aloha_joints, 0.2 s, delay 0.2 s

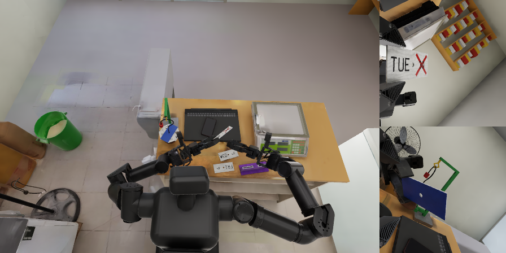R joints 66 -70 -64 -125 -116 37 34, 361 -215 212, 42 90 -15, 51 -36 -78, 82. L joints -31 37 -60 -126 93 -2 6, 386 -151 204, 42 -89 15, -59 -15 79, 55. Camera -115 -23 1255, 48 2 -88, 4 -100 0
[-0.535, 0.637, -1.055, -2.199, 1.619, -0.033, 0.113, 0.54, 1.147, -1.225, -1.112, -2.181, -2.019, 0.637, 0.586, 0.79]

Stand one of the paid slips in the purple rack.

[-0.639, 0.774, -1.025, -2.154, 1.153, 0.069, -0.136, 0.43, 1.082, -1.134, -1.149, -2.373, -1.486, 0.462, 0.685, 0.79]
